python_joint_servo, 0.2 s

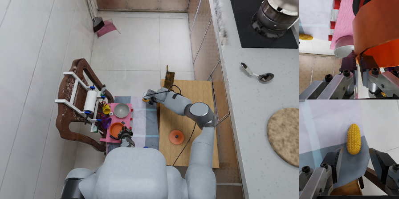R joints 10 77 -91 51 57 -19 -19, 623 0 82, 31 30 -90, 94 -22 25, 43. L joints 76 -69 11 -121 131 -20 74, 368 145 192, 70 22 -68, -34 94 -4, 5. Camera 28 -34 1420, 41 2 -91, 5 -100 1
right.servo_j([0.183, 1.337, -1.584, 0.892, 0.996, -0.324, -0.330])
right.gripper.move(0.043)
left.servo_j([1.332, -1.209, 0.188, -2.106, 2.291, -0.354, 1.297])
left.gripper.move(0.005)

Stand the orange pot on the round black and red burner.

left.servo_j([1.333, -1.160, 0.181, -2.117, 2.261, -0.393, 1.249])
left.gripper.move(0.000)
